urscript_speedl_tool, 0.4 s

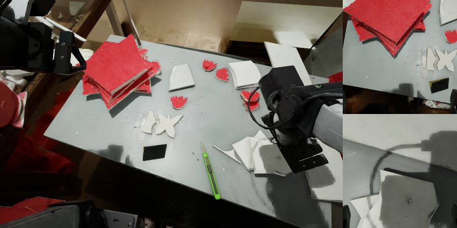R 266 465 163, 43 90 10, 26 -1 -97, 97. L -237 249 259, 7 89 46, 99 0 -14, 98. Camera 566, -6 87 48, 100 7 0

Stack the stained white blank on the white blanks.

speedl(in_tool([-0.006, -0.009, 0.015, 0.01, 0.00, 0.00]), a=5) # right
rq_move(0) # right
speedl(in_tool([0.000, 0.000, 0.000, 0.00, 0.00, 0.00]), a=5) # left
rq_move(0) # left
